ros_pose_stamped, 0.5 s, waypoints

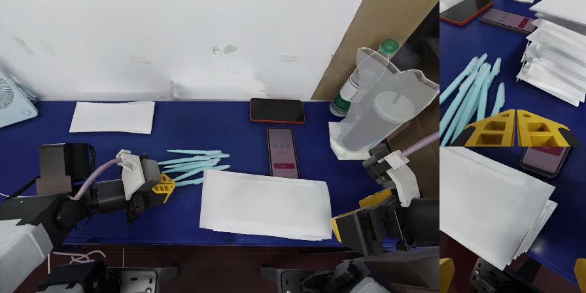R 132 -234 147, 23 50 -84, 40 -83 -38, 94. L 193 105 95, 32 -84 -45, -92 -38 7, 0. Camera 59 1 539, 46 0 -89, 1 -100 0
right_pose: {position: {x: 0.1316, y: -0.2335, z: 0.1466}, orientation: {x: -0.942, y: -0.173, z: -0.167, w: 0.233}}
right_gripper: {position: 0.0940}
left_pose: {position: {x: 0.1935, y: 0.1053, z: 0.0946}, orientation: {x: 0.718, y: -0.457, z: 0.420, w: 0.315}}
left_gripper: {position: 0.0000}

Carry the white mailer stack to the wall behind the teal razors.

right_pose: {position: {x: 0.1295, y: -0.2235, z: 0.1446}, orientation: {x: -0.928, y: -0.189, z: -0.201, w: 0.250}}
left_pose: {position: {x: 0.1736, y: 0.0932, z: 0.0926}, orientation: {x: 0.666, y: -0.485, z: 0.451, w: 0.344}}
